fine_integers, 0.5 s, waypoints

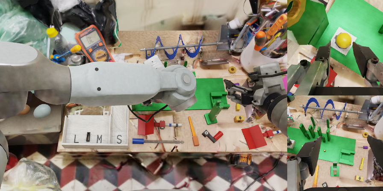R 434 -195 273, 76 18 -63, 24 -97 2, 65. L 481 42 57, 32 22 -92, 54 -84 -1, 32. Camera 103 46 844, 44 1 -90, 1 -100 -1
43411,-19546,27337,-27314,-3504,-13120,6473,48145,4162,5704,-28487,-8313,-5743,3164

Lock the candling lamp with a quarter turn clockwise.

50324,-13924,22722,-26972,-9248,-8900,4534,42317,7353,17371,-30042,-9402,-7171,2280
